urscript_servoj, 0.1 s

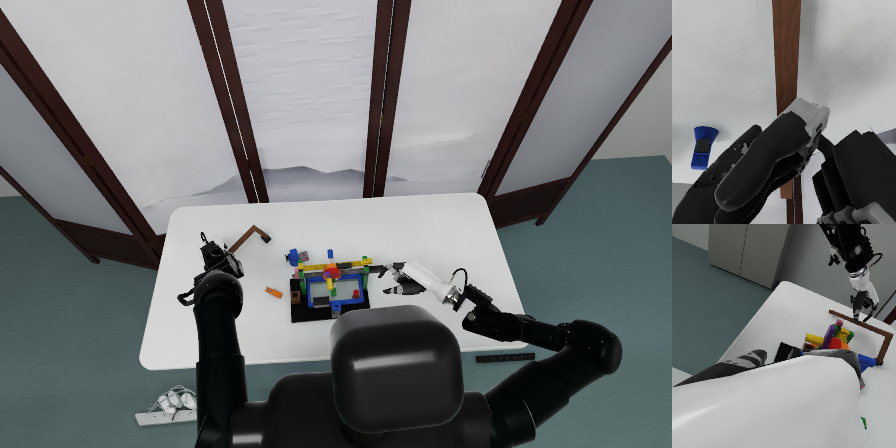R joints 60 -57 -6 105 -52 -25 25, 363 -95 221, -15 93 -34, 91 26 31, 33, tips -18 138 186, -13 183 189, -25 143 149, -46 148 144, -68 151 138. L joints -94 10 88 -51 -30 12 4, 576 368 71, 37 -46 -81, 78 62 1, 34, tips 44 114 189, 44 186 194, 49 130 149, 69 134 140, 89 138 129. Camera -104 41 1182, 57 -2 -82, -4 -100 -1
servoj([1.0535, -0.9973, -0.1100, 1.8404, -0.9148, -0.4389, 0.4317]) # right
rq_move(166) # right
set_thumb([-0.018, 0.138, 0.186]) # right
set_index([-0.013, 0.183, 0.189]) # right
set_middle([-0.025, 0.143, 0.149]) # right
set_ring([-0.046, 0.148, 0.144]) # right
set_little([-0.068, 0.151, 0.138]) # right
servoj([-1.6380, 0.1691, 1.5307, -0.8891, -0.5243, 0.2054, 0.0648]) # left
rq_move(166) # left
set_thumb([0.044, 0.114, 0.189]) # left
set_index([0.044, 0.186, 0.194]) # left
set_middle([0.049, 0.130, 0.149]) # left
set_ring([0.069, 0.134, 0.140]) # left
set_little([0.089, 0.138, 0.129]) # left

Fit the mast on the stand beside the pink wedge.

rq_move(148) # right
servoj([-1.6167, 0.1618, 1.5267, -0.8609, -0.5276, 0.2005, 0.0743]) # left
rq_move(175) # left
set_index([0.044, 0.187, 0.194]) # left
set_middle([0.049, 0.130, 0.148]) # left
